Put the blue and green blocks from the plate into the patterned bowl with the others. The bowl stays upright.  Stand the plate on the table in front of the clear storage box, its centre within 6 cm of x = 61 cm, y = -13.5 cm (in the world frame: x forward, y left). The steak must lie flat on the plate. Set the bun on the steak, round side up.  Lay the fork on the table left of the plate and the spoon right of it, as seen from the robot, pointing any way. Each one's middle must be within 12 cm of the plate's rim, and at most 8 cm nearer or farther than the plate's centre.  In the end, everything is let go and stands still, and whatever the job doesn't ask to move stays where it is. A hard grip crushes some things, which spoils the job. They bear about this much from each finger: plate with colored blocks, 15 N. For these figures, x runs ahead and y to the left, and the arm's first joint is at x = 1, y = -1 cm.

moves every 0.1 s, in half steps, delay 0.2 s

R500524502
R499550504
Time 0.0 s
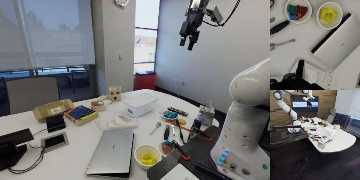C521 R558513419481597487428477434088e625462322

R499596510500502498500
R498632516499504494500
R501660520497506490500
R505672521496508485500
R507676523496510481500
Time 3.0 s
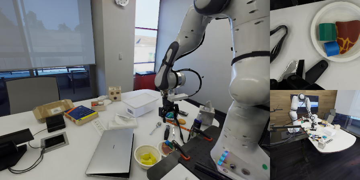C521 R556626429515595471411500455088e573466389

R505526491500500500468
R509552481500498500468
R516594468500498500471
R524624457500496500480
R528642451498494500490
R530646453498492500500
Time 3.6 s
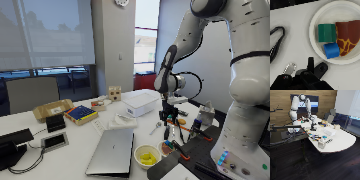C521 R556633427515595472410501456062e570469392

R529628463498492502500
R523610475498494502500
R516582488
R509562495
R506544499499496504500
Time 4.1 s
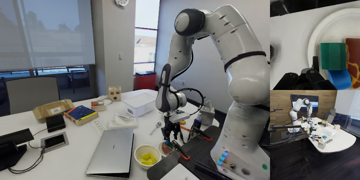C521 R561654418517594472411502455055e562484404

R504532499499496506500
R504522501499496506500
R504514502499496504500
R504508502499496504500
R504506502499496504500
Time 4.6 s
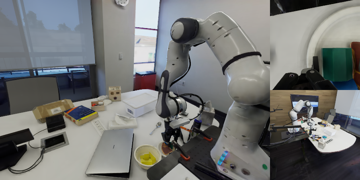C521 R562662417517594472411502455055e560491409

R504504502499496504500
R504504502499496504500
R504504501499496504460
R504504501498498502460
R502502498498498502460
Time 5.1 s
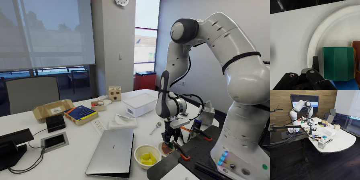C521 R562663417516595472411502454054e560491409

R500500500500500500460
R498500500500500500462
R498500500500500500463
R498500500500500500463
hold
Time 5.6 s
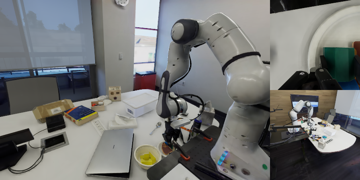C521 R562663417516595471412500453038e561491410

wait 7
R502474500
R502450500
R504416533500510500490
R510384560498520498490
R519390601498536498490
R521410632498550500490
R523442652496562499490
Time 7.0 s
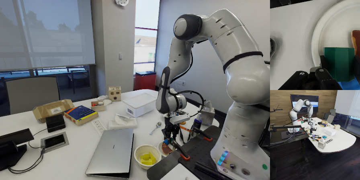C521 R562656423514595472410501457038e563487408

R526470661494568499490
R525488663494574497490
R521502664494576497490
R517510666492578497490
R515512667492578497490
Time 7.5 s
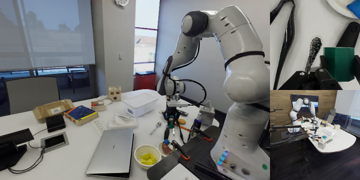C521 R566646453500596470400499495038e573484410

R514514669492576497490
R516512671492574497490
R518512674492570497490
R518512676492566497490
R519522668492556499490
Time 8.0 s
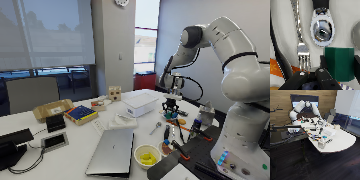C521 R569646485486595474409498542038e578497420

R518534660492548499490
R515550619492530497490
R512564582492518497490
R504562545493510495490
R501552522493506495490
